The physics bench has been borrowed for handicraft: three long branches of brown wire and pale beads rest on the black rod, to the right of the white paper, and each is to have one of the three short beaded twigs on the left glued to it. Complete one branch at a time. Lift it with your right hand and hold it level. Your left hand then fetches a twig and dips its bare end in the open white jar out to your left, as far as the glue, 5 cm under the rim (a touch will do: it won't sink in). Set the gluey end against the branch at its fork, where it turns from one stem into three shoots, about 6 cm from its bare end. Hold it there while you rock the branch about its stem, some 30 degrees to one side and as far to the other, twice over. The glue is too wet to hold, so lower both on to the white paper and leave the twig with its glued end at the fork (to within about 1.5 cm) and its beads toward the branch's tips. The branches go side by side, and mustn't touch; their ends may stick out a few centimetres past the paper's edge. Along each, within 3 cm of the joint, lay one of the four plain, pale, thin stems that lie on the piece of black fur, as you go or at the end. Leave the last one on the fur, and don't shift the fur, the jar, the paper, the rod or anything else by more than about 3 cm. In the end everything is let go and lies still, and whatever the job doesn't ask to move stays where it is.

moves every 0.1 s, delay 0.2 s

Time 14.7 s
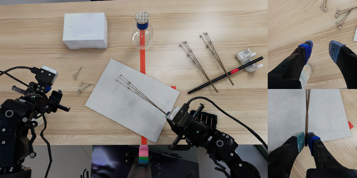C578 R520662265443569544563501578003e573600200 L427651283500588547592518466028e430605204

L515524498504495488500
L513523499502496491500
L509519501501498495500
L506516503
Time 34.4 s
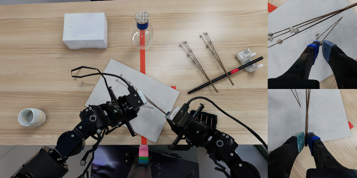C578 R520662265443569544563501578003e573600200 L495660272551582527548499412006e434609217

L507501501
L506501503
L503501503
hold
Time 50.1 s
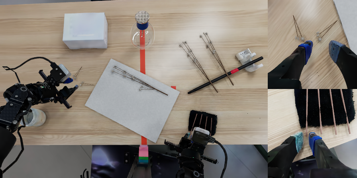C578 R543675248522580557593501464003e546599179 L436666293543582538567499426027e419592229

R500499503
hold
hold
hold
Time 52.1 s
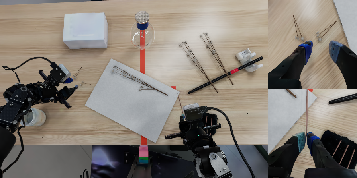C578 R534664266483580557596500528001e564602191 L436666293543582538567499426027e419592229

R491503521499477498500
R491503521498477499500
R492502521498477499500
R493503521499478498500
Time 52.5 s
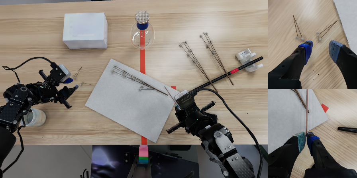C578 R529665274467581548583500555001e568604202 L436666293543582538567499426027e419592229

R493503519499478498500
R493505519498481499500
R494507519498484499500
R492512518499488499500
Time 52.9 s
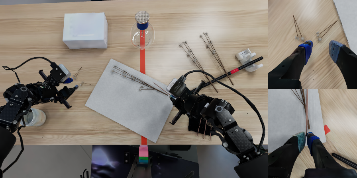C578 R525666283454583532558500581001e569606218 L436666293543582538567499426027e419592229

R489516517499492500500e493499531
R493516510499496500500e497496524
R499515505
R500515501
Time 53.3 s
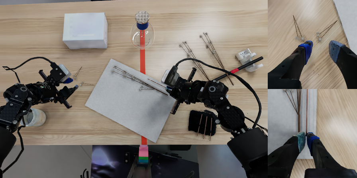C578 R521670290450583526547501588001e566606229 L436666293543582538567499426027e419592229

R498513499
R498507499e501497507
R498503499e502497505
hold
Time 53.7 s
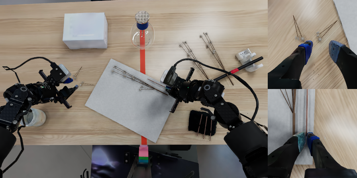C578 R520675290450583525547501588001e565606232 L436666293543582538567499426027e419592229

R503502499
R502502499
R502502499
R502501500
hold
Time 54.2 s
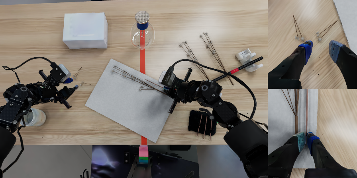C578 R520675290450583525547502589001e565606233 L436666293543582538567499426027e419592229

R501501500500500500508
R501501500500500500508
R501501500500500499506
hold
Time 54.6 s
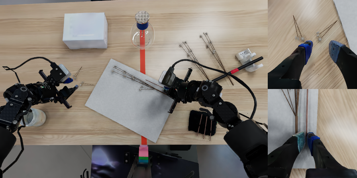C578 R520675290449583525546502589004e565606233 L436666293543582538567499426027e419592229

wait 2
R501493500
R501485499
R511476499502505503500
R519474496503509506500
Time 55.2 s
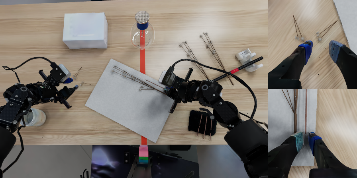C578 R522673290453585525547500588007e568604231 L436666293543582538567499426027e419592229

R538475492504515506517e534478474
R547474490505518507517e535471470
R555482488505518505509
R554489488506518506500
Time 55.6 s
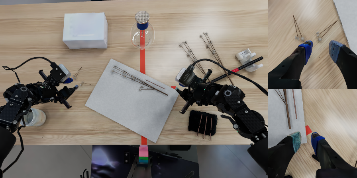C578 R538663288455580539565500576022e578598223 L436666293543582538567499426027e419592229

R551493488505517506500
R548495489504516505500
R539496492503513505500
R533498493503510504500
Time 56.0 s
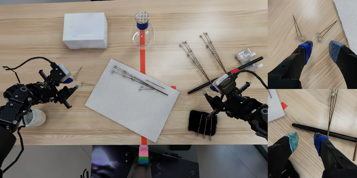C578 R557660285460574554580500560023e586589215 L436666293543582538567499426027e419592229

R517503498502506503500
R505510501500503502500
R496506502
R494500502502500503500
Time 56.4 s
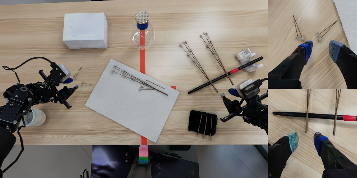C578 R570662284467572560587500548023e587586213 L436666293543582538567499426027e419592229

R495498502502499503500
R495499501
R494498501
R494498501
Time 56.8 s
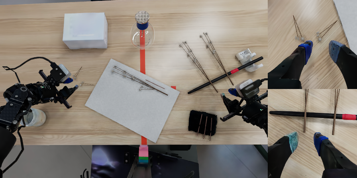C578 R570662284466572561587500549023e586587213 L436666293543582538567499426027e419592229

R496499501
R497499500
R498499501
hold
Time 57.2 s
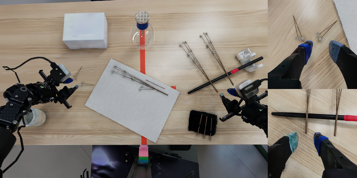C578 R569662284465571561587501549023e586588213 L436666293543582538567499426027e419592229

hold
R496507505500501500500
R493513509
R493515509
R497513507
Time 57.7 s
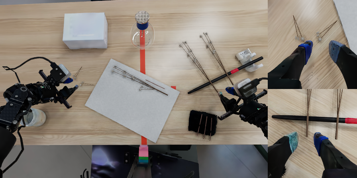C578 R567664286464570562587502548023e585590214 L436666293543582538567499426027e419592229

R499510505499501499500
R499509503
R499508503
R499505502
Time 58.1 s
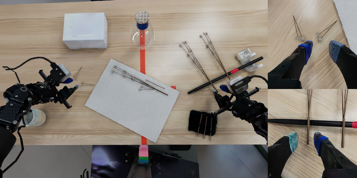C578 R565668289465570562588502548023e582595216 L436666293543582538567499426027e419592229

R500505501
R501507501
R500508501
R500506501
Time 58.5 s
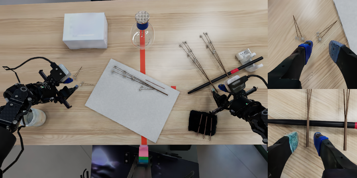C578 R565670289465571562588501548023e581596217 L436666293543582538567499426027e419592229

R500503500500501500477
R500501500500501500477
R500501499500500500490
hold
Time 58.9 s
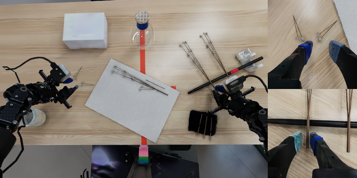C578 R564672290465571562588502547003e579597218 L436666293543582538567499426027e419592229

hold
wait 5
R500493500
R500485500
R489485490500497500498
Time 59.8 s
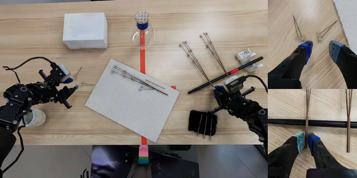C578 R564671290465570562588502547003e580597217 L436666293543582538567499426027e419592229

R480488481501496499497
R464490468500493500497
R455489461500491501497 Le497493505
R449488463501489502497 Le497492506
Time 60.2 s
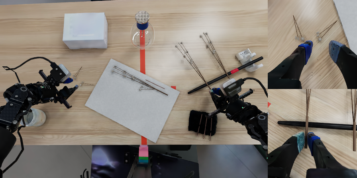C578 R556666283463570561586501551003e583593212 L436666293543582538567499426027e418592229

R446489466501487502497 L498499501
R448493475501485502498 L499505502501498499500
R450496482501485502498 L500514500500497499500
R457498489501487502498e489514497 L503518499
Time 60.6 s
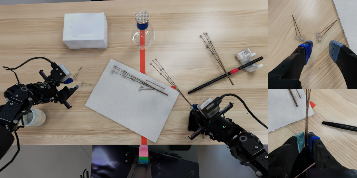C578 R539663271453568556577501563003e584591207 L436666293543582538567499426027e418591230

R463497495501489502498e489514499 L507516499
R474498497501492501497 L507513500
R481497499501494501497 L506512500
R489499498500497501497 L505507501
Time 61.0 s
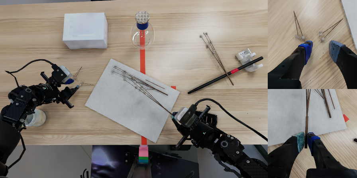C578 R523662265443567547564501577003e580595206 L436672294542582539570498428027e421594232

R496498500 L504503500e500497506
L503501501e499495505
hold
L500499502
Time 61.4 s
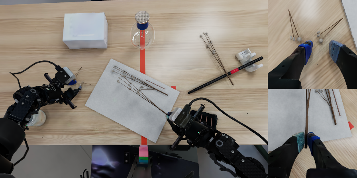C578 R520662265441567546562502578003e579596207 L438674293543582538569498427027e422595233

hold
hold
hold
hold
